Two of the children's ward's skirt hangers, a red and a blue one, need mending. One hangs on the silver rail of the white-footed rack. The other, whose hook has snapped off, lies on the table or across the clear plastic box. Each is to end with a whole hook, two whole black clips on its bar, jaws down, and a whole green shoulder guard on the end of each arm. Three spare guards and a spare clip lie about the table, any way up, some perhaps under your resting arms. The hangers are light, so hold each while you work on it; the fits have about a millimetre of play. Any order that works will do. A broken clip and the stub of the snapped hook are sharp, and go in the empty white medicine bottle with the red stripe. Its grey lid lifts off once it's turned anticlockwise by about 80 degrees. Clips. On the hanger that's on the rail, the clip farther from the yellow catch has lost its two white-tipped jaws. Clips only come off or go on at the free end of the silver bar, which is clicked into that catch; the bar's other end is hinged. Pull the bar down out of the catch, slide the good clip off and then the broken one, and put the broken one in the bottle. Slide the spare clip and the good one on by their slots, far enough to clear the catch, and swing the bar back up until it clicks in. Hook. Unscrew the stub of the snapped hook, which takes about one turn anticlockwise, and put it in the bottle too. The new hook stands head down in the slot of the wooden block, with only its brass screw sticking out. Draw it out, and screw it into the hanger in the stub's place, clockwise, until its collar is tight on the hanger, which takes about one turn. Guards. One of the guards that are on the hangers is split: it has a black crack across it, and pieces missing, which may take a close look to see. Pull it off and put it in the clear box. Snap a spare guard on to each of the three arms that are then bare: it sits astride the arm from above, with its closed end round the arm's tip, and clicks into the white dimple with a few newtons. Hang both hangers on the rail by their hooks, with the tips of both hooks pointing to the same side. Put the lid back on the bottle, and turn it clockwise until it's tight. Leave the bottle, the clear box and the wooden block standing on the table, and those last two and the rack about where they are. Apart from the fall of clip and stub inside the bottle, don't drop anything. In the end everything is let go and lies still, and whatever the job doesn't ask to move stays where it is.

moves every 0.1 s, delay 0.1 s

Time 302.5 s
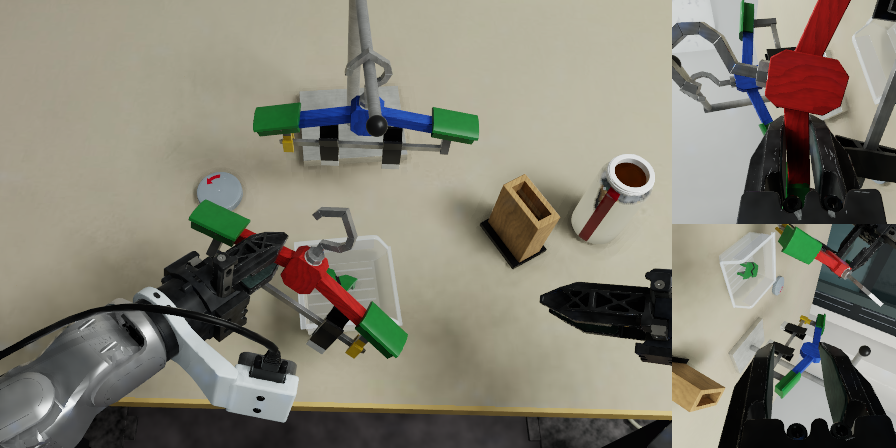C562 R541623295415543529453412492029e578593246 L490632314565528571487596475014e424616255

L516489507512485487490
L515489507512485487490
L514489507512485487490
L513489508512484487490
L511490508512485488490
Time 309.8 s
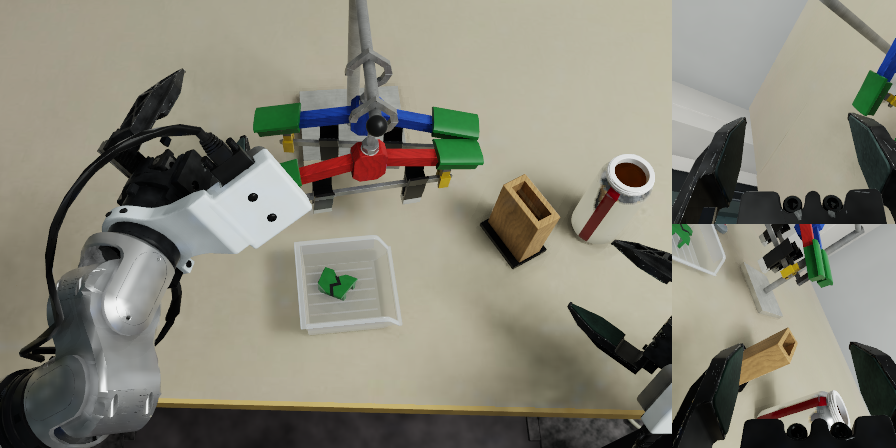C562 R557636308430506571539419544070e575610253 L475609330526517595558576471070e439625268

R514508509490513514500 L478518502483495485500
R513509509491512515500 L478519501482495485500
R513508509491512515500 L479520501482496485500
R513507509491513515500 L479521502482496484500
R514509508490513514500 L479523502483496484500
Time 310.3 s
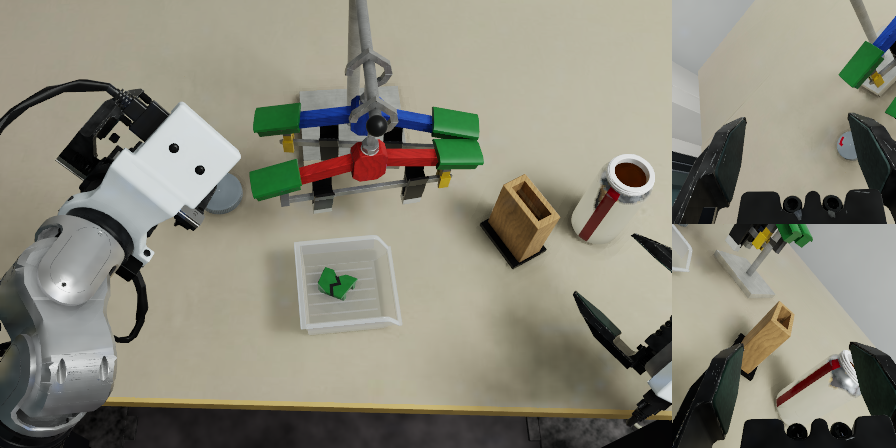C562 R562640311443502582563437545070e574613253 L467615331526534590575551459070e439626267

R514511508489513514500 L478524504483496484500
R514511508489513514500 L478525506483496485500
R513510509490513515500e504500491 L479527510482496485500
R513511508490513515500e504500491 L479529512483497485500
R512509508490512514500 L483533513484497485500
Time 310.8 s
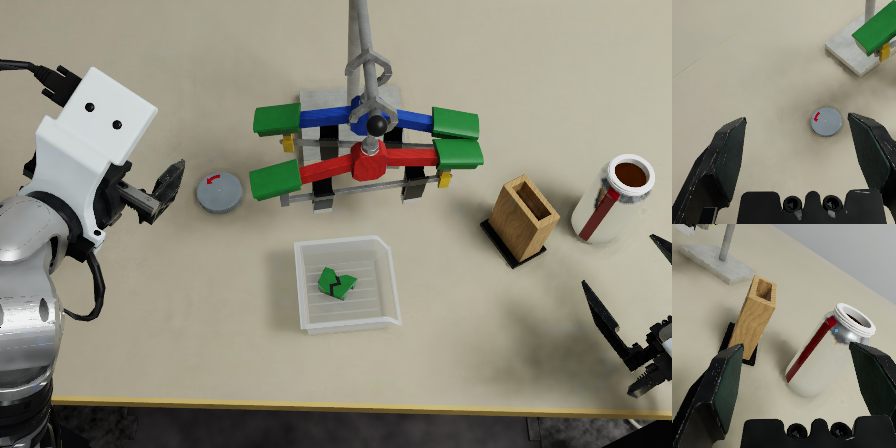C562 R567645314460506591583460539070e575613252 L458626333530549582587521455070e439627267

R510505511492511513500 L486536514485498486500
R508506506493508509500 L492530510489499490500
R506505506494507508500 L500531506493499494500
R506505505494507508500 L508533503496500496500
R507505506494508509500 L511540502496500497500
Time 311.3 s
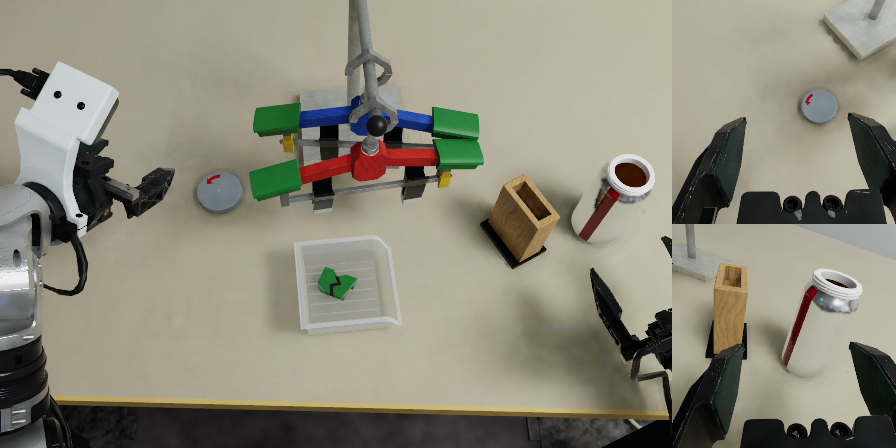C562 R571648317471510595593478530070e575613250 L456640337537556574590499456070e441629266

R507506507494508509500 L512538501
R506505507494507509500 L514535501
R506505507495506508500 L513529500
R504504506496504506500e501502495 L510523501
R502502504498503503500e501503494 L506513500
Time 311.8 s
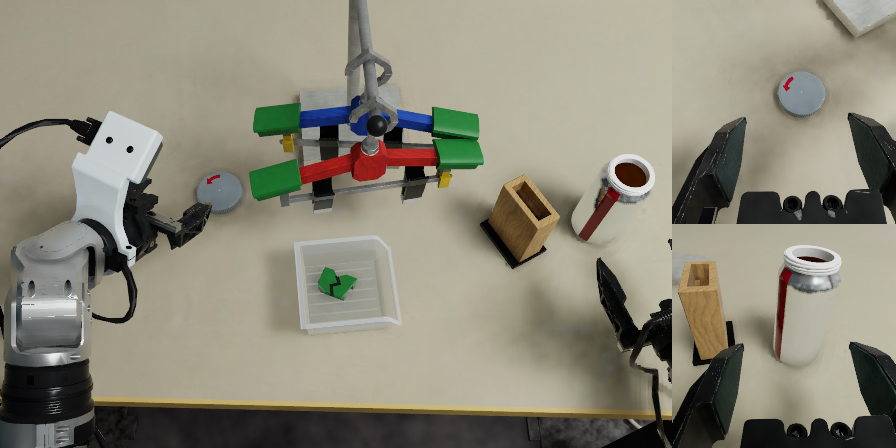C562 R575650319482515597598493519070e575612250 L462655337537557573590496457070e446636263

R498502506498501502500 L506511502
R498501509499500501500 L506511503
R499504508498501502500 L506513503
R500504508 L505511503
R500502507500501501500 L505510502
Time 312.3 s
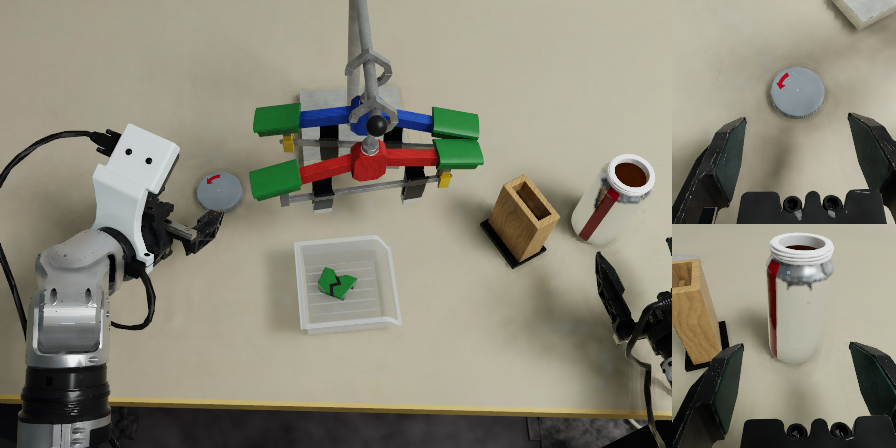C562 R575652321484518597599497517070e575614250 L463659338537557573590496457070e448638263

R499502507500501501500 L505510502
R500502507499501501500e499507498 L505508502
R500502507499501501500e499507497 L505509502
R498500506 L505505502
R497497505 L504503501
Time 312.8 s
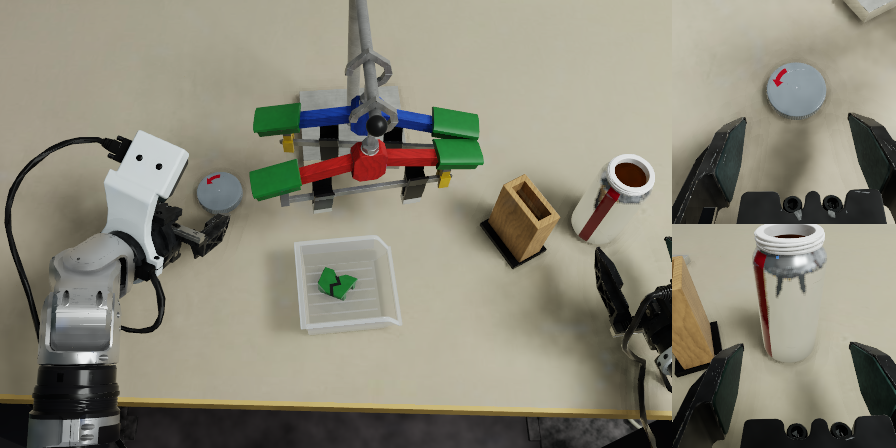C562 R575654323486518597599501514070e575616250 L464663339537557573590496457070e449638263

R497499502 L503500501
R497500501 L503499500
R497500501 L503499500
R497500501 L503498500
L502499500
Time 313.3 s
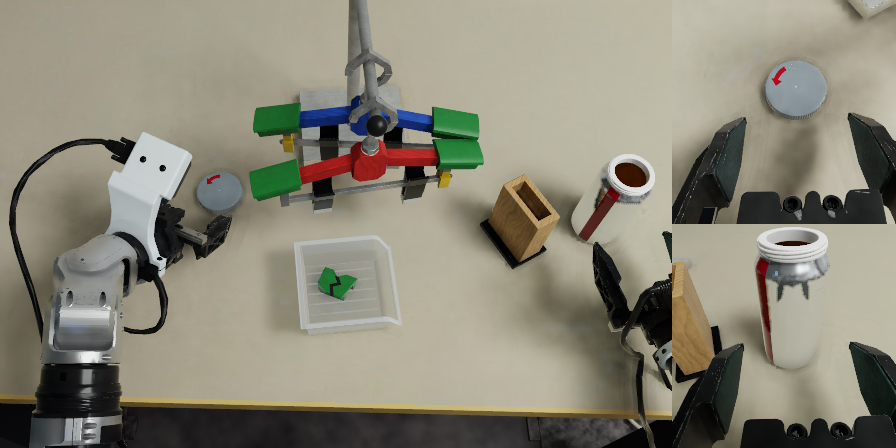C562 R575654323485519597599500515070e574617250 L465664339537558573590497457070e450638263

L502498500
hold
hold
hold
hold
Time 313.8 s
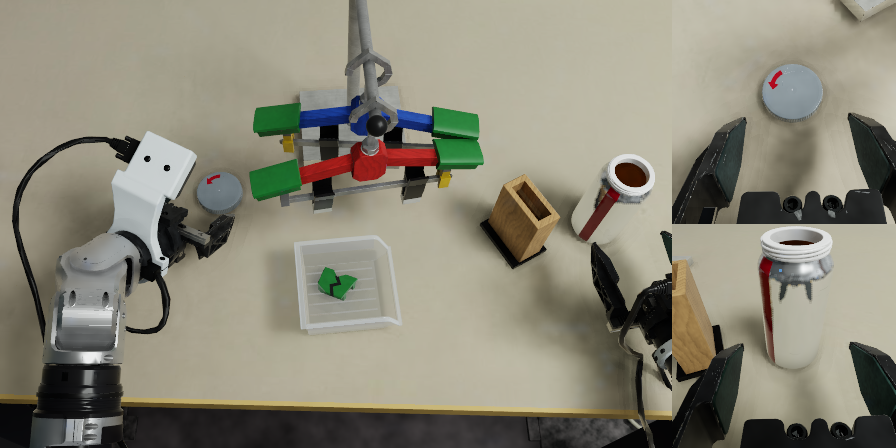C562 R574654324485518597599499516070e574617251 L465663339537557573590498456070e450638263

R499502507 L501504504
R498503514 L503507509
R498504520 L505510512
R501504519 L506511511
R505503513 L504509508
R504503510 L503507506
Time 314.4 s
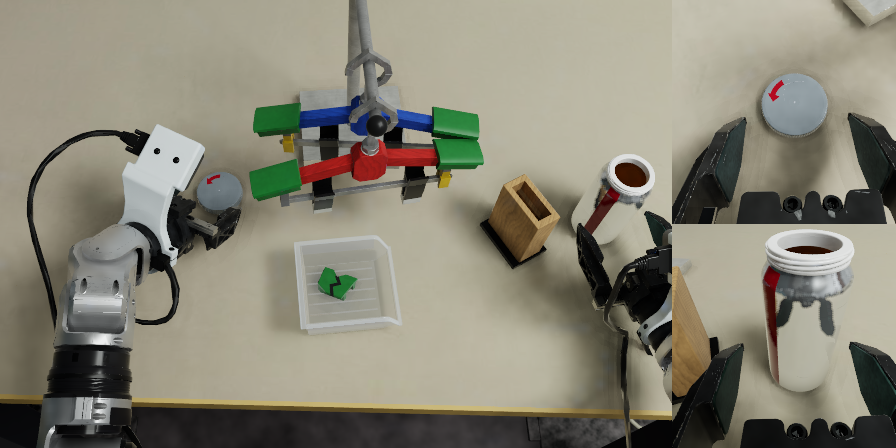C562 R572655331484518597599499516070e570620255 L467666343537557573590498456070e451636266

R503501510 L503506506
R501501510500501502500 L504505506
R502500508e493508503 L504504505
R502500508e493508503 L503504504
R500500508 L503504504
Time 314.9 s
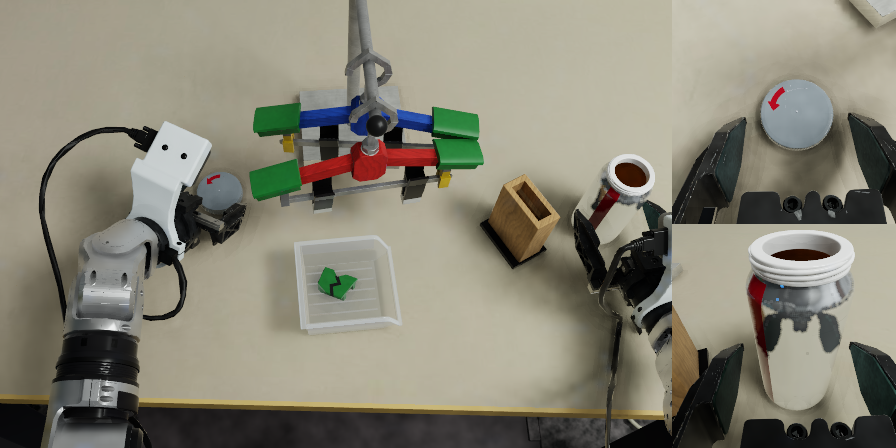C562 R573656335485518597599501515070e567623258 L468668346537558573590498457070e453634268

R500502508 L504504505
R500501505 L504503503
R500500502500499499460 L503502502500501500460
R500500500500499499460 L502500501501501500460
R498499500500499500460 L501500500500500500460
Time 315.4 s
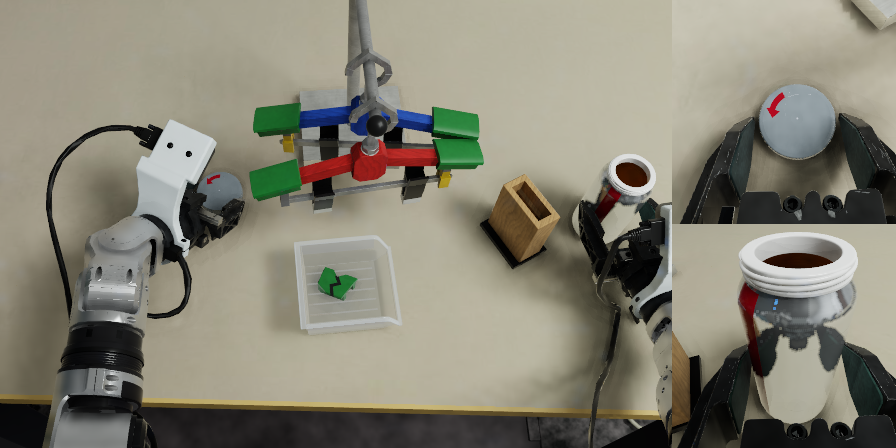C562 R573656337486518597599500515052e565625259 L468669347537558573590498456051e453633269

R498499501500499500460 L501500500501500500460
R498499500500499500460 L501500500500500500460
R500500500500500500460 L501500500500500500460
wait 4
R500491500 L499489507501501500490
R500482499 L498478513
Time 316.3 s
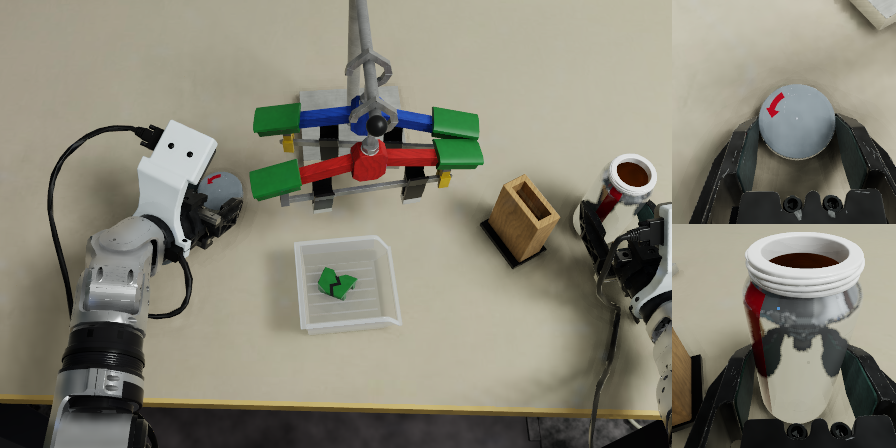C562 R573656337485518597599500515053e566623258 L468668347537557574590498456051e453632270

R497479492501498499490 L496469513504503500490
R492481487502495498490 L495466508506504500490
R491484484503495498490 L495465505507505500490
R491486479504494497490 L498459504509506500490
R491488475505493496490 L499456502510507500490
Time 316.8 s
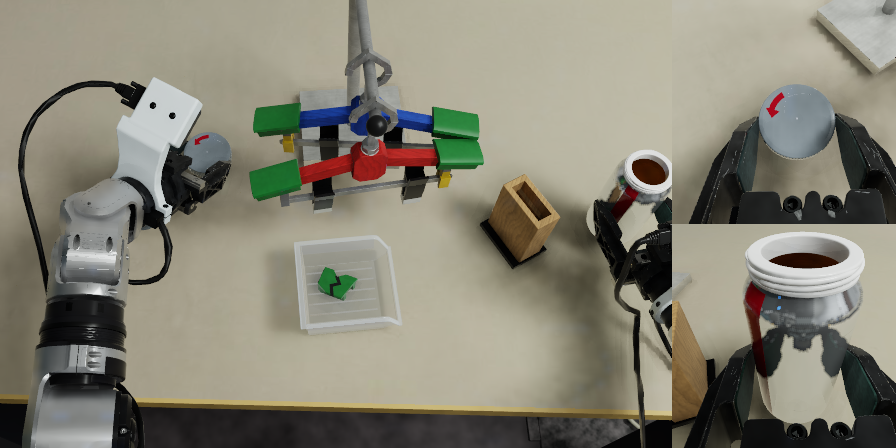C562 R572648330481517597598495520053e574616252 L466651352541550576587505450051e450628272

R490489472505493495490 L499455501511508500490
R488487473506492495490 L499457493511508500490
R485487473506492495490 L501458487511509500490
R483488475506492495490 L503457482512509500490
R479489477506492495490 L504462477510509500490
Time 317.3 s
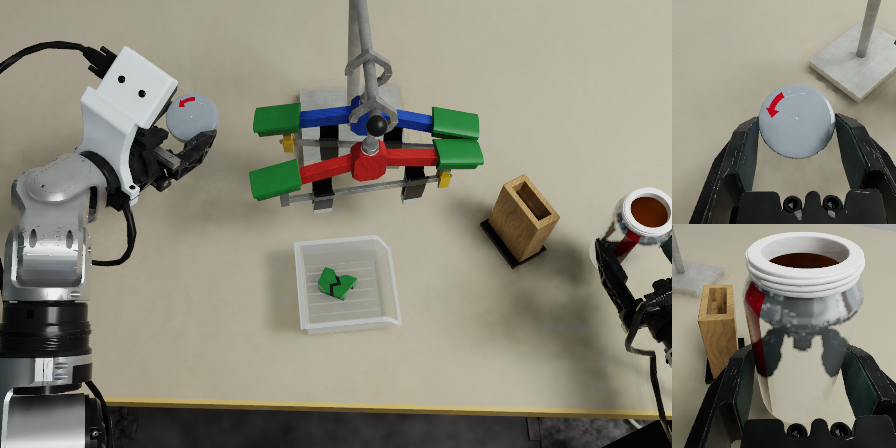C562 R569644319473513595595486529053e577611245 L466636349549540578580514442051e445628270

R475490480506491495490 L505467471509510500490
R473491481506491495490 L505469468509510500490
R472492484506492495490 L506471466509509499490
R470493486505493495490 L507473464509509499490
R469493487504493495490 L508475464508509499490
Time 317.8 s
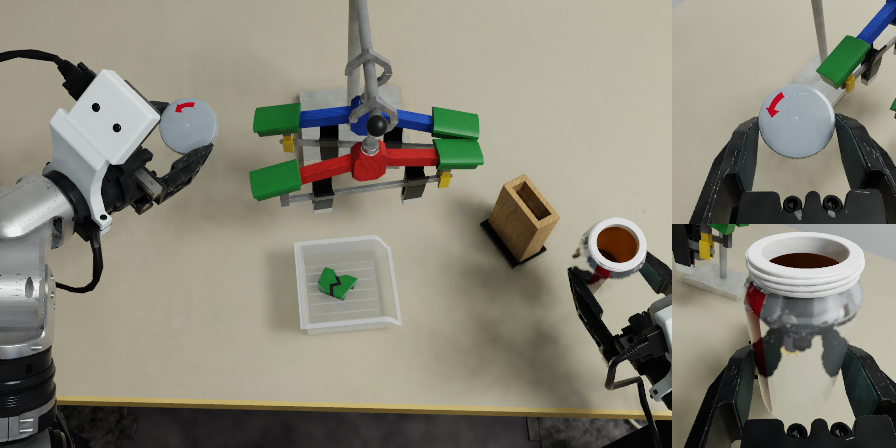C562 R558640312463508593589476538053e579608243 L469624335560531574571523433051e439631264

R468494489504492495490 L508477463508509499490
R467494491504492495490 L509481462507509499490
R467495492504493495490 L509483462507509500490
R466495492504493495490e500502497 L512485463506510500490
R467494493505493494490e500504498 L515488464506510499490
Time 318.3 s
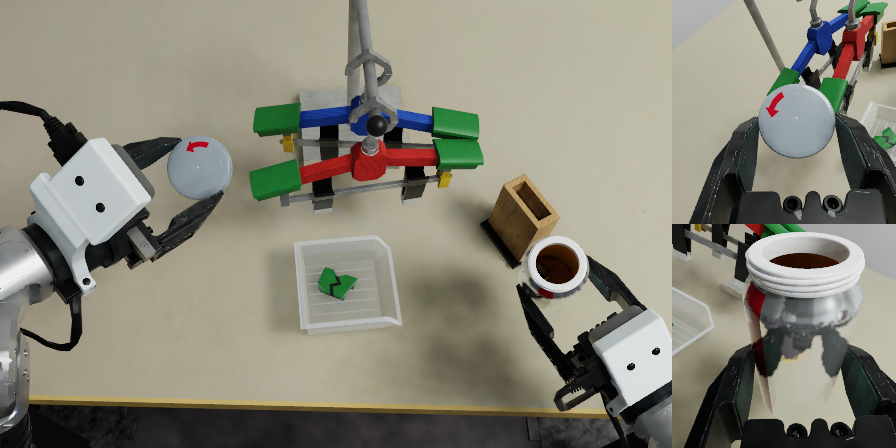C562 R545638308454507589583467546053e579606243 L475616319571524567559532426051e436634258

R467492495506493495490 L517491465505510499490
R466492497506492495490 L522495469505510499490
R466494497505492495490 L527499473505510499490
R467494497505492495490 L530503476504510499490
R470496498505492495490 L533508482503510500490
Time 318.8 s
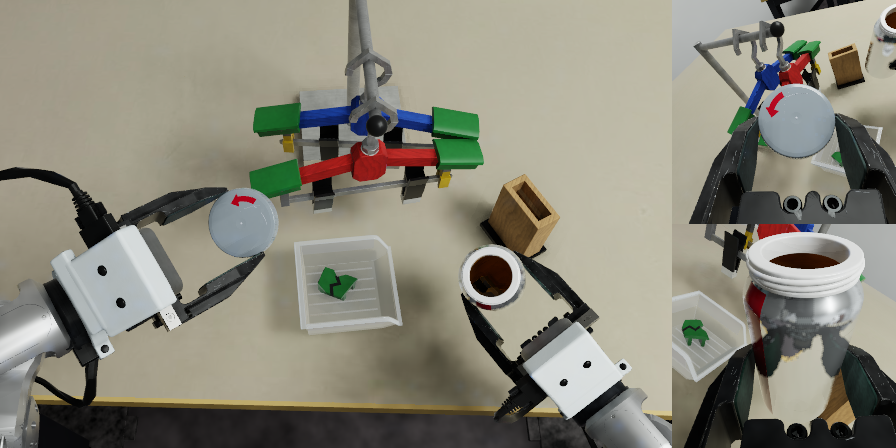C562 R532636307445506584574457551053e578608244 L487613305581517556546539420051e438637255

R474497500506492495490 L535510487503510500490
R477498502506492495490 L536513490503509500490
R482499504506491494490 L536514493503508500490
R488501506505492494490 L533515496502507500490
R492501506505494495490 L528514498501506500490
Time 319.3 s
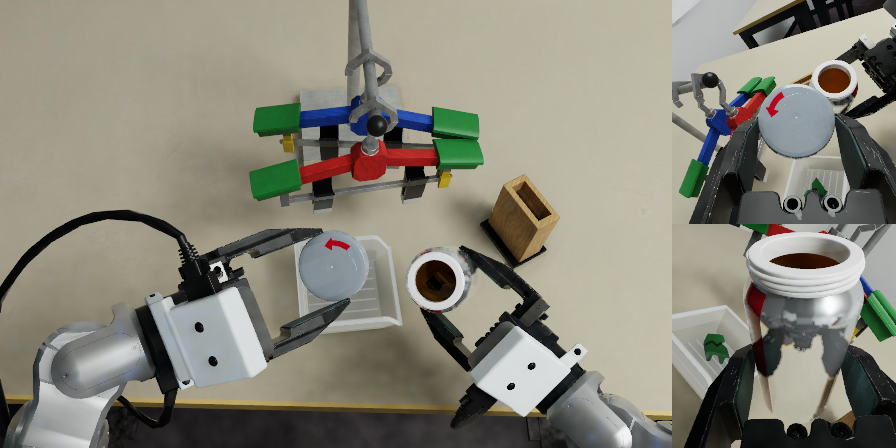C562 R523636309436505577563447556053e577611248 L503617299590514542533544416051e443640255

R494501505504495497490 L522512500501504500490
R495499503503496499490 L513508501
R496498503503496499490 L510509504500501500490
R495497504504496499490 L508509505
R495497505504496499490 L507509506500501499490
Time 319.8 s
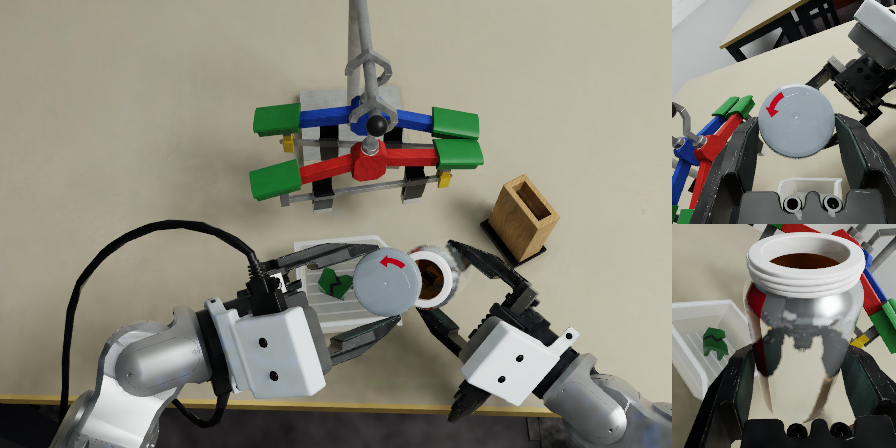C562 R522638311432506573557442558053e576613250 L511621298592513537528545415051e446641256

R496497504503496499490 L506508505
R497497504503497499490 L505508505
R496497503503497499490 L505508505499500500490
R496497503503497499490 L504508505
R496497503503497500490 L504508505
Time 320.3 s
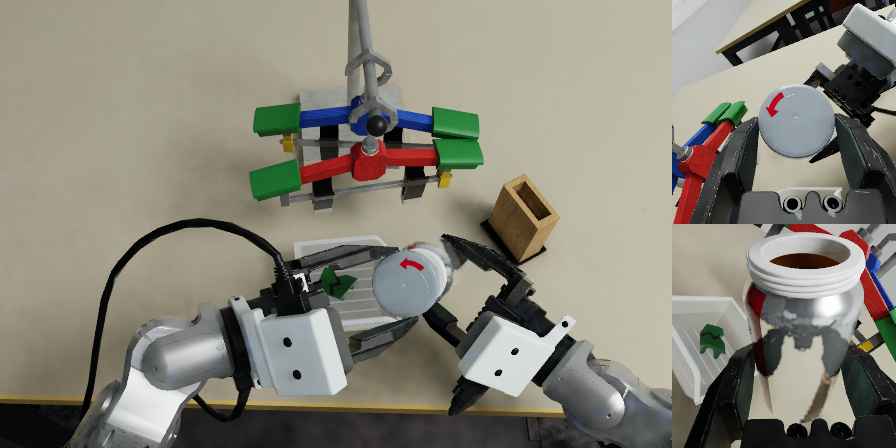C562 R521639312429507570552438559053e575614251 L514623299593513535525546415051e447642256

R497496502503497501490 L501505504
R497496501502498501490 L499504504
R498495501 L498503504
R497494501 L498503503
R497494501 L498502503
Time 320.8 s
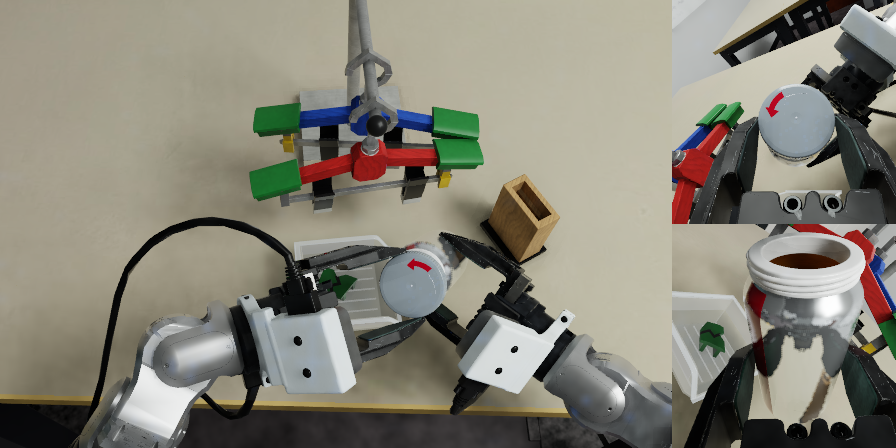C562 R521639313428507569551438559053e574614252 L515624299593513535525546415051e448642256

R497495501 L497502503
R497496500 L497502503
R498498500 L498501503
hold
hold
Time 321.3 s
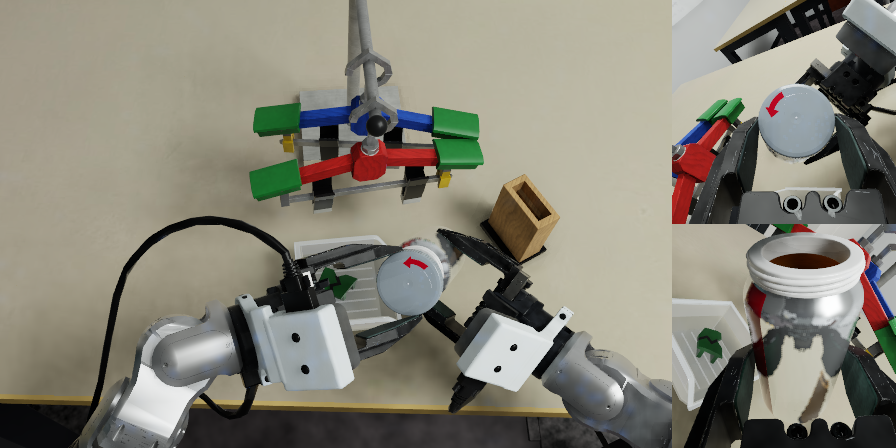C562 R520638313428505569551437559053e574614252 L515624299593513536527545415051e448642256

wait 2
L502503503
L504507506
L504506505
L504506504
L504505504
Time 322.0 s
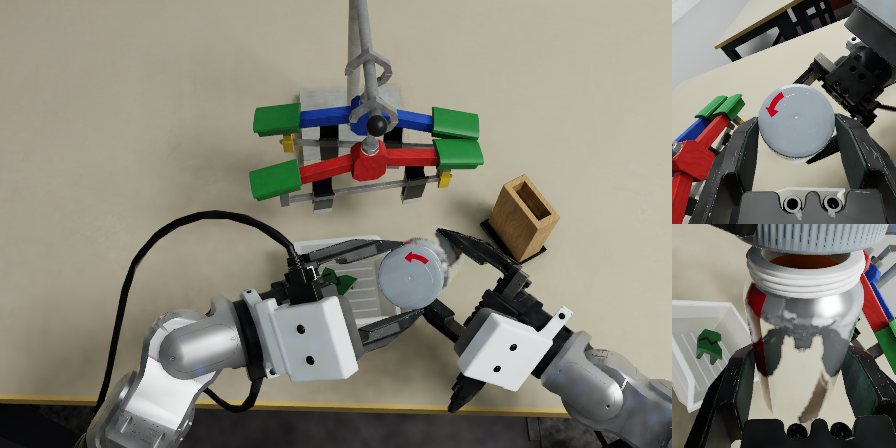C562 R520638313428505569551437559053e574614252 L515626302592513536527545415051e448643256

L504506504
L503504502
L503504502
L504505503
L503505503
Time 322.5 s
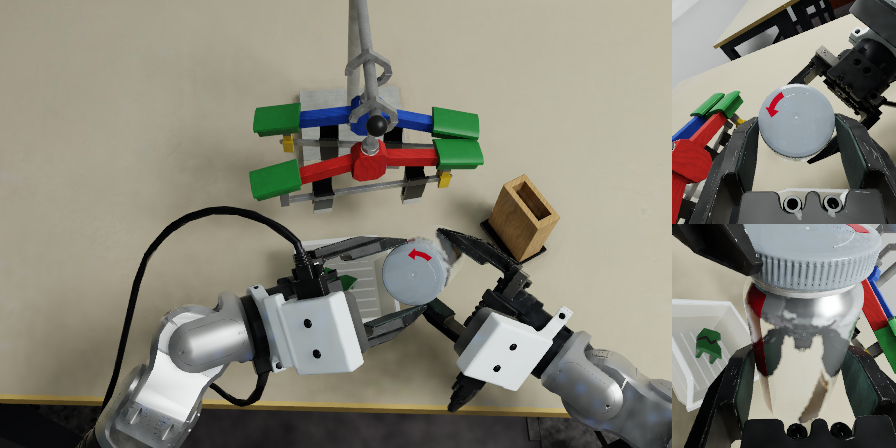C562 R520638313428505569551437559053e574614252 L516629303592513536527545415051e449643256

L502502501
hold
hold
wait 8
R499500499498494496490 L501500500503506504490
R500500499496489492490 L501500499505511508490
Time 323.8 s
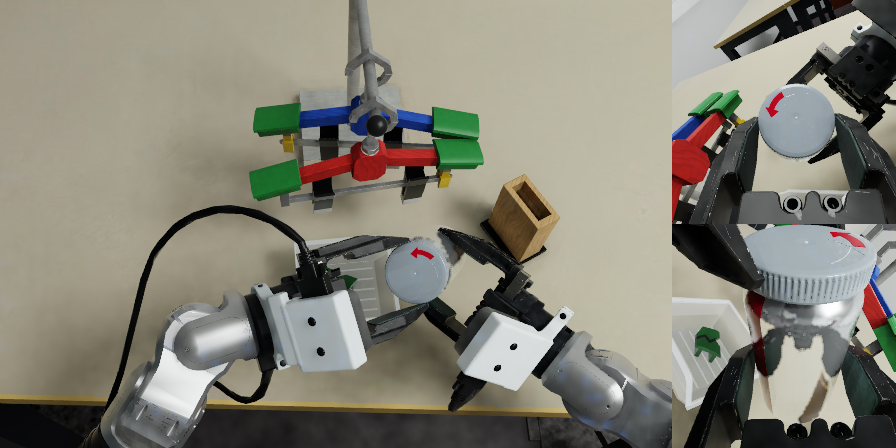C562 R521638313428507569550437559053e574613253 L517629304593514535525547415051e449642257

R499500498494485490490 L500499499506515510490
R499500498493484490490 L500500499505516510490
R499500498492484490490 L500500500505516510490
R500500498493484489490 L500500500506516510490
R500501498493484490490 L499500500506515510490
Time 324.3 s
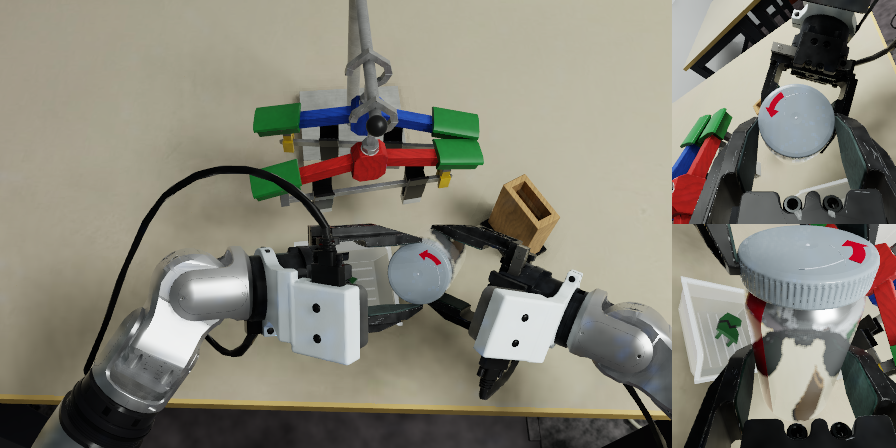C562 R521638313416526548523437574053e573610256 L517629303595528514495557418051e448635265

R500500499493484490490 L498500501505515510490
R500500500493485490490 L498499501505515510490
R501499500493485490490 L498499501505515509490
R500499500493485490490 L498499501506515509490
R501498500493485490490 L499498501506515509490
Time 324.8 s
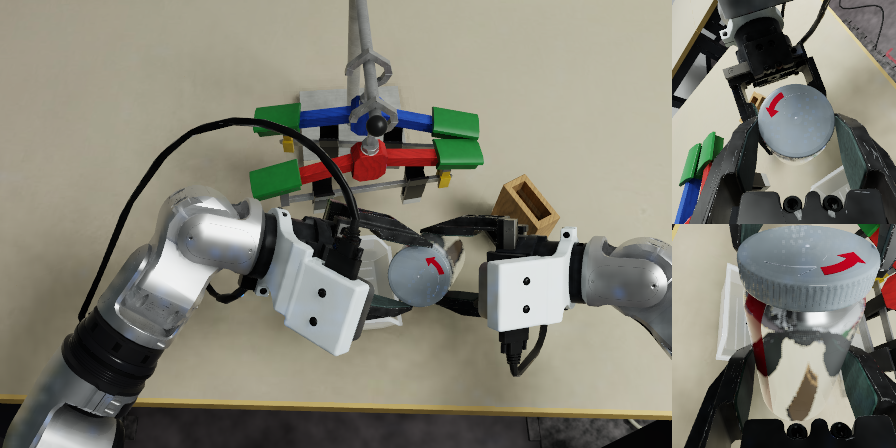C562 R520639313414545523493444582053e570608262 L516630303590544494465561429051e450626273

R501497501493485490490 L499498501506515510490
R501498500493485490490 L499498501506516510490
R501498500495490494490 L498499501504510506490
R502499498498494497490 L497500499502506503490e501490504
R500498499 L497499500e496494501
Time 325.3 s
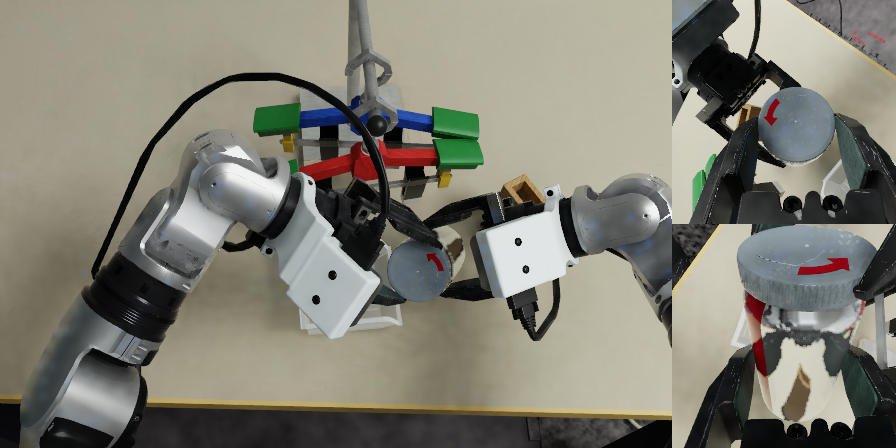C562 R520638314417555505473452584053e564608269 L516630303582555483447560440050e454619278

R500497499 L497498500
R500498499 L498498500
R500497499 L497498501
R500498500 L497498501
R500498500 L498499501
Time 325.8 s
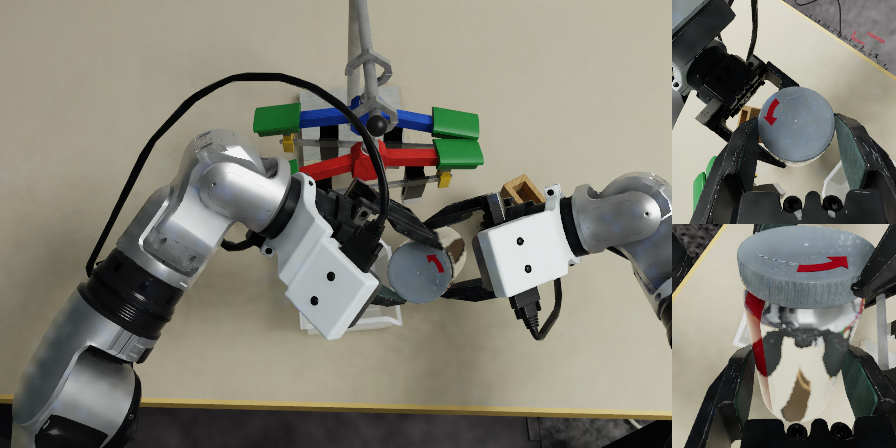C562 R520638314417555504472452583053e564608269 L516629303582555482446561441050e454618278

hold
hold
hold
hold
L499500501500499500521
L499500501500499500521
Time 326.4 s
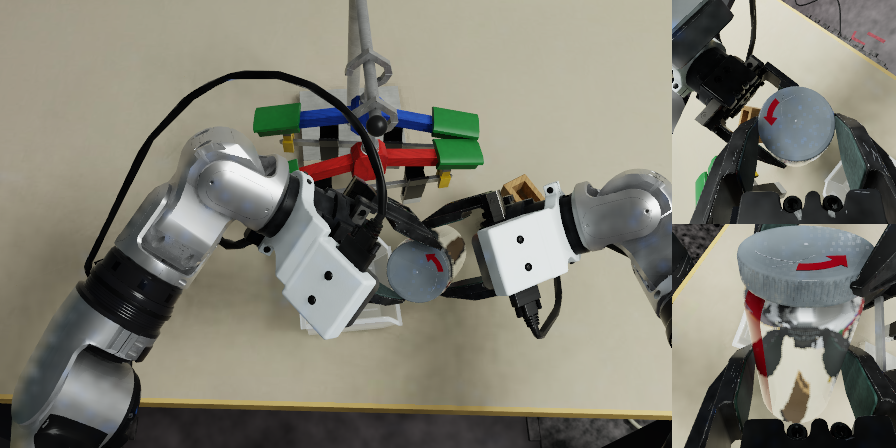C562 R520638313417556503471452583053e564608269 L516630303581555481446560442052e453618278

L500500502500499499518
R500498507500505501490 L504498499
R500499505500504501490 L503498499
R500500503 L502498499
L501499499
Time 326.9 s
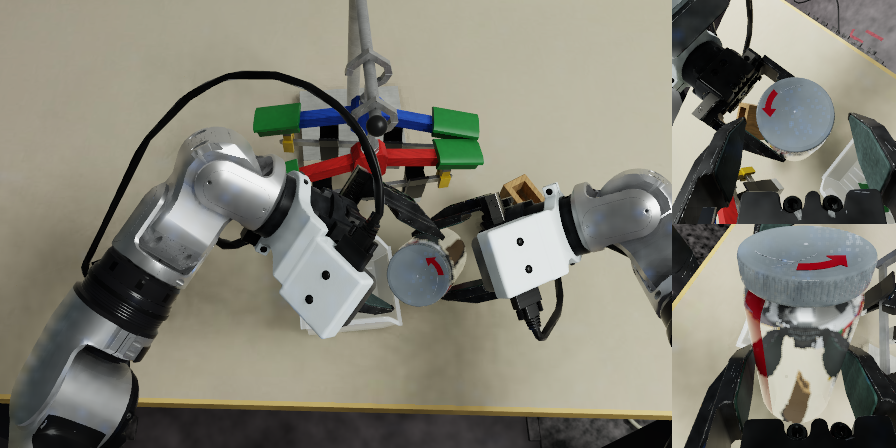C562 R520638313417556503471453583053e564608269 L515630304581555482446560441070e453618278

hold
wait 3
R504501501496505504490 L493487501
R508501501492510508490 L485474502
R510500501490514512490 L474471503500497500500
R510499501491515513490 L467475503499494500500
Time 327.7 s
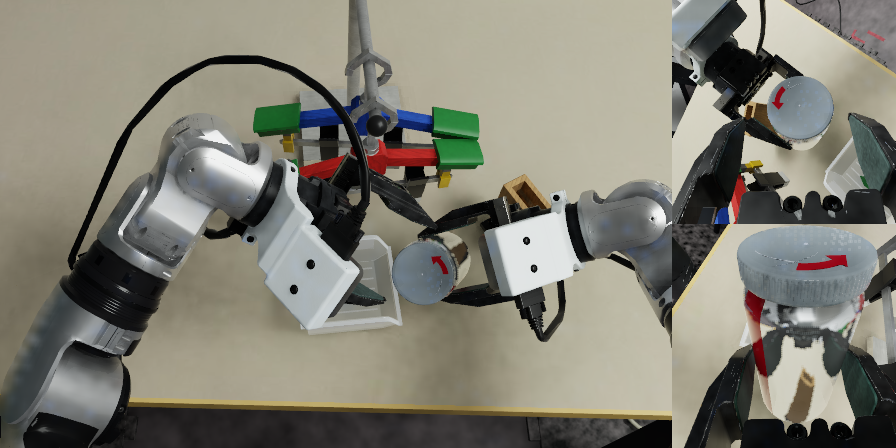C562 R522639313415551507482457589053e565609267 L511623305582555483447561441070e450616278

R505498500494510510490 L473484501499494500500e473484494
R506500499493511510490 L487491500e482485496
R507502497492512511490 L497499498
R511506495490515513490 L502501498
R509505495490515514490
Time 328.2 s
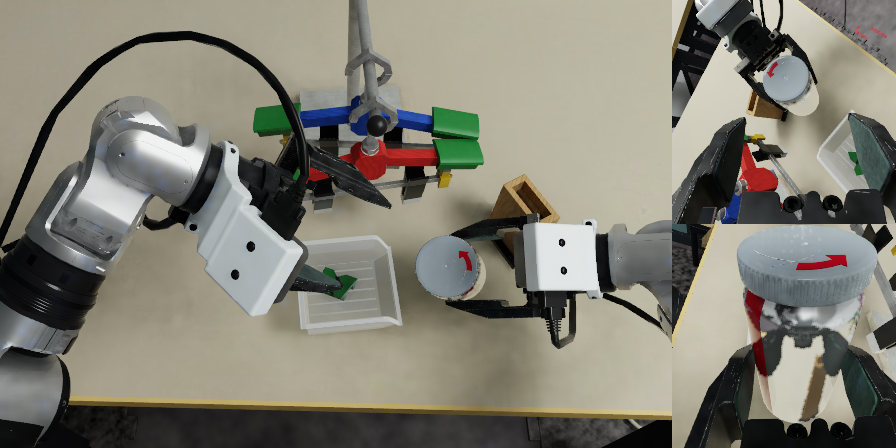C562 R527642312410540518504468595053e569612262 L505619304583554487450561438070e443611277

R510505495490515514490
R510506495490515514490 Le496491500
R511506497490516513490 Le495489499
R511506499491516513490
R511508501491515513490 L501502499
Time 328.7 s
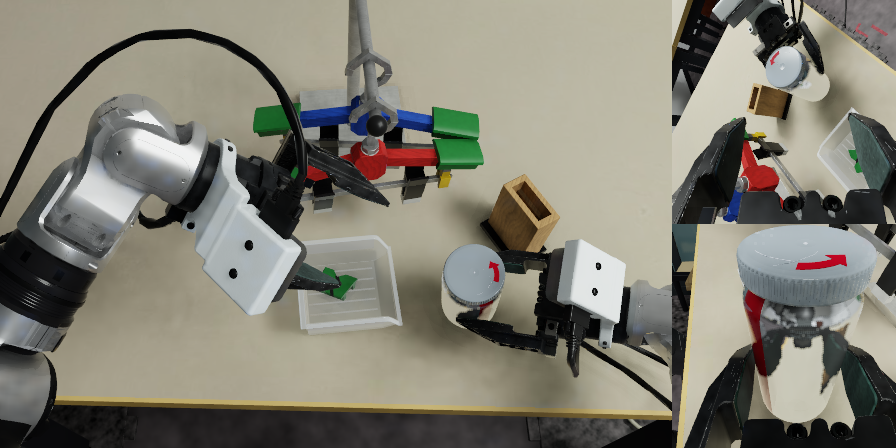C562 R532647309410527534531487594053e572615256 L504619305583555487450560438070e442609276

R511511501491514512490
R508507502494510508490
R506508502497506505490
R503509501499502502490
R503511500499502502490 Le498491500
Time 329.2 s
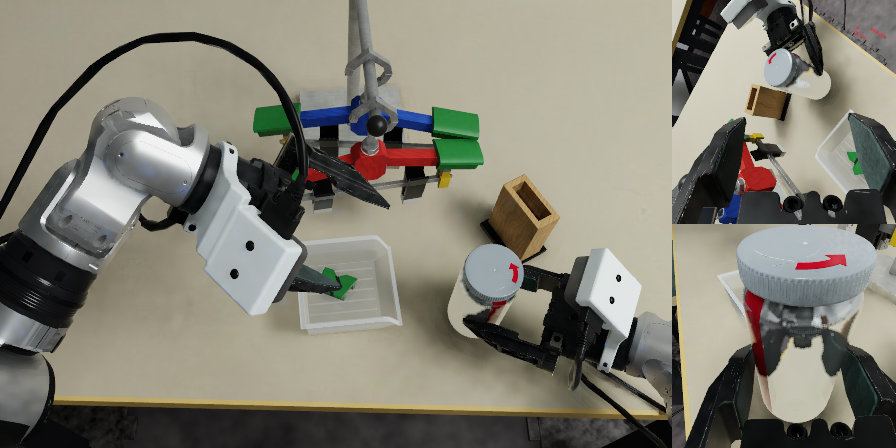C562 R534652310412521543544499590053e572618253 L504620305583555487450560437070e442608276

R503509499 Le497490500
R503506498
R502506498
R501507498
R501509498
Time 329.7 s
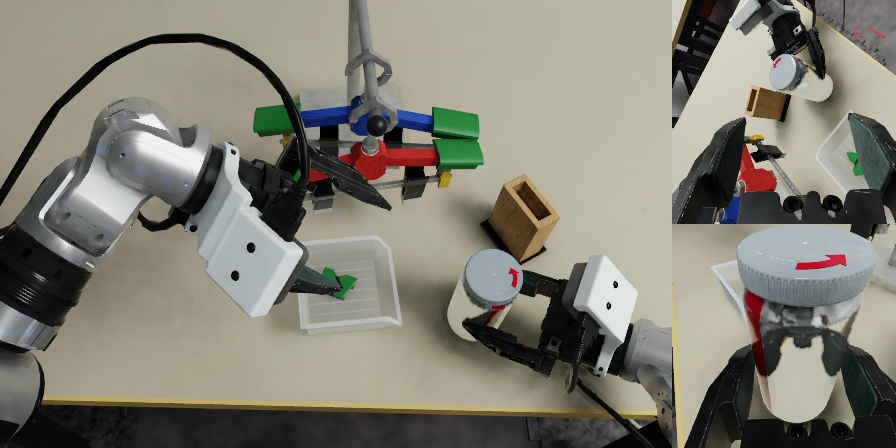C562 R535655310413520544545499589053e571621254 L504620304583555487450560438070e442607276

R502507498
R502504498500500500518
R501502498500500500518
R501501498500500500516
R501502497
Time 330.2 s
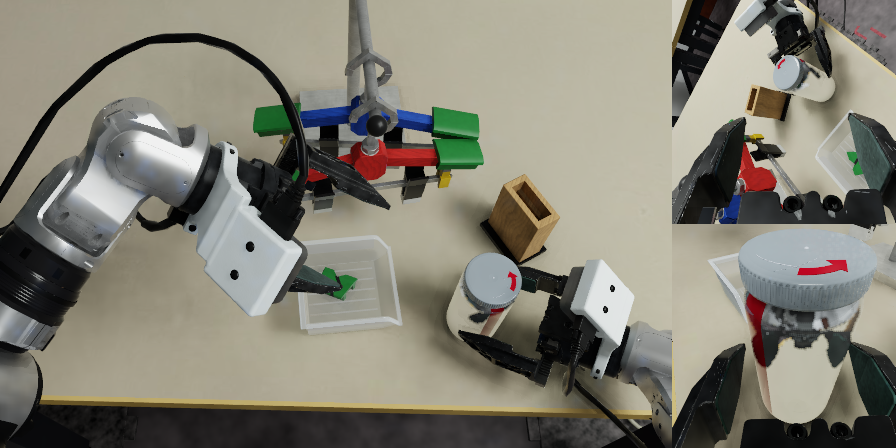C562 R535656310413520544545499589069e570623254 L504620305583555487450560438070e441607276

R500502497
R500502498
hold
R501501498
hold
hold
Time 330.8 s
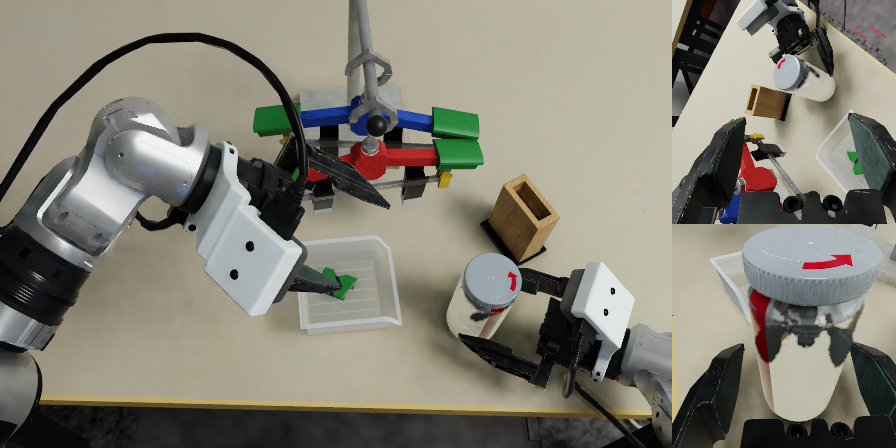C562 R535656310413520544545499589069e570623254 L504620305583555487450560438070e440606276

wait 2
R507498497 L489500498
R514497494 L478500495
R518495492 L470500492
R520494492 L471499490
R519494493 L472499491
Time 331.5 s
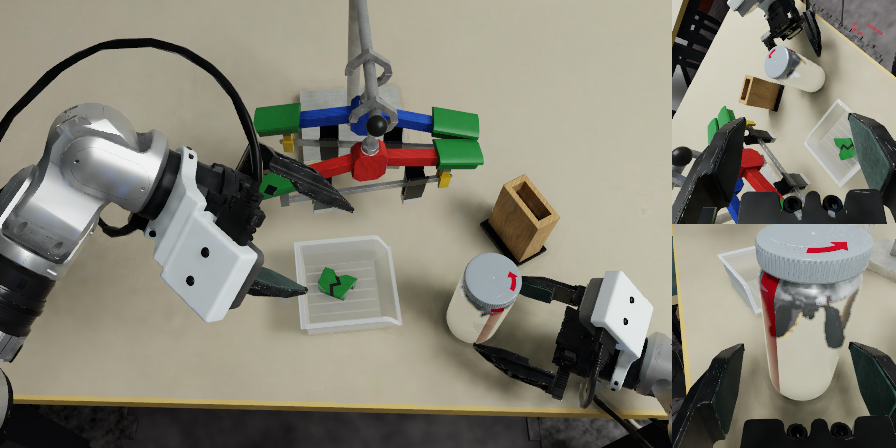C562 R540656306412520544544500590069e571622252 L495620303583555488451560437070e436606273

R516495494 L477499492
R514496496 L481499493e489494491
R509497498 L489500496e493492494
R508498499 L491502496
R507498499 L492503497
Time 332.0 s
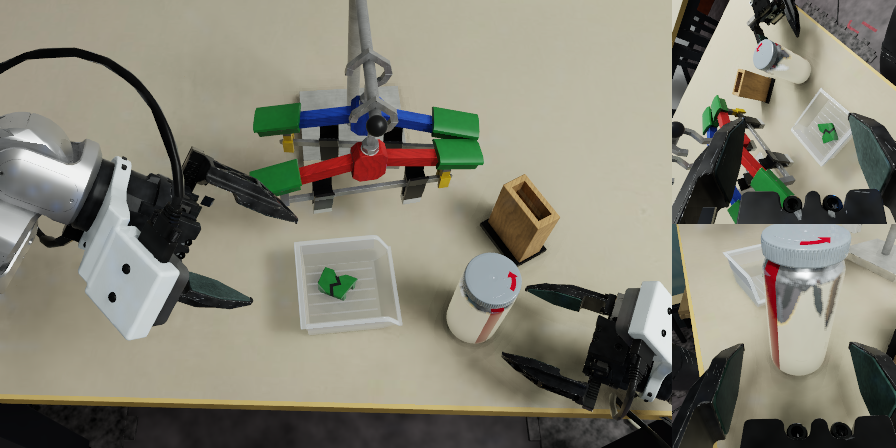C562 R544654304412520544544499590069e572621250 L487619301583555487450561438070e431605269

R507499498 L490502497
R506499499 L490502497
R506499499 L491502498
R506499499 L491501498
R507499499 L491501498e496493496
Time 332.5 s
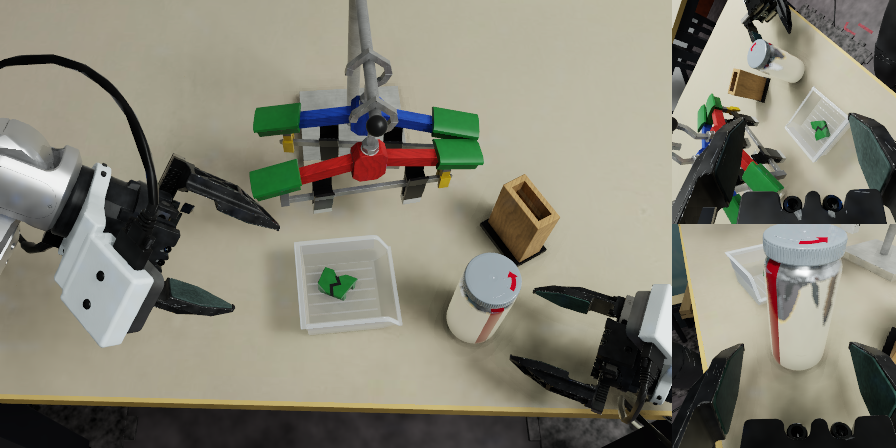C562 R546654303412519543544499590069e573621250 L483619300583555487450561438070e430604267

R506499499 L494501498e497493497
R504499500 L497503499
R503500500 L500503499
R502500501
R502500501
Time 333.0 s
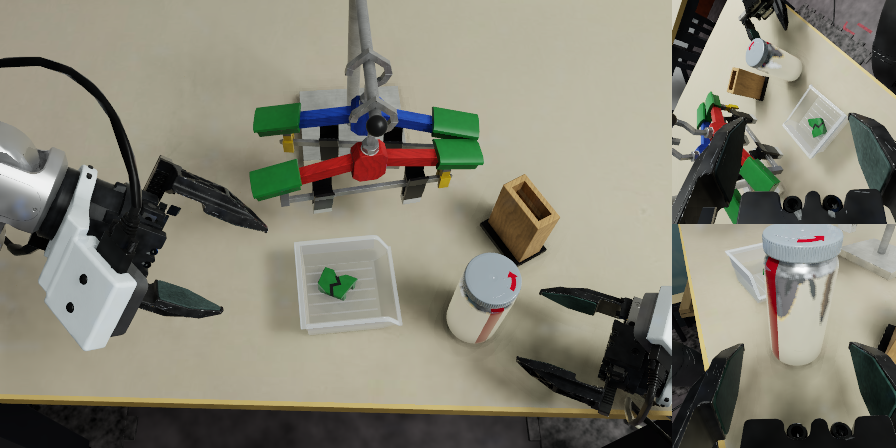C562 R547653303412520544545499590069e573621249 L482619300583555487450561438070e429603266

hold
hold
hold
hold
hold
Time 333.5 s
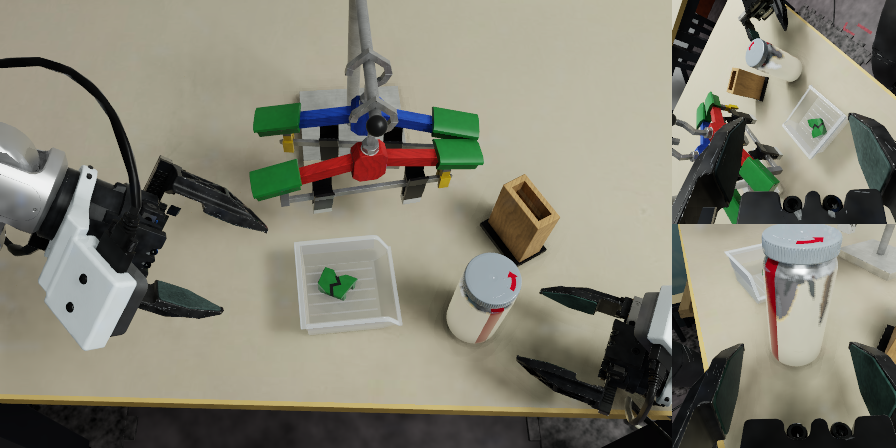C562 R547653303412520544545499589069e573621249 L482619300583555487450561438070e429603266

hold
hold
hold
hold
hold
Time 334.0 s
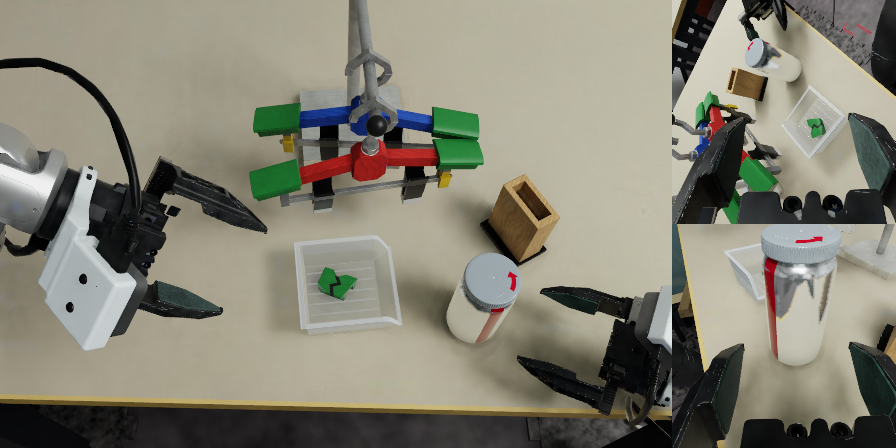C562 R547653303412520544545499589069e573621249 L482619300583555487450560438070e429603266

hold
hold
hold
hold
hold
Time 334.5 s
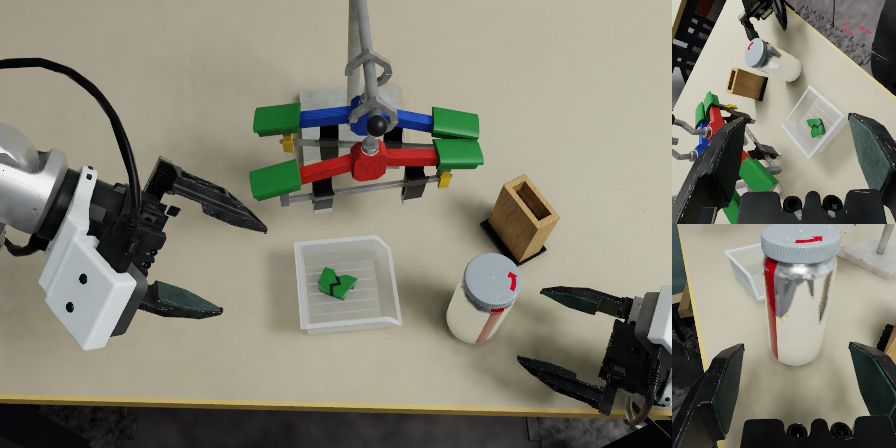C562 R547653303412520544545499589069e573621249 L482619300583555487450560438070e429603266

done
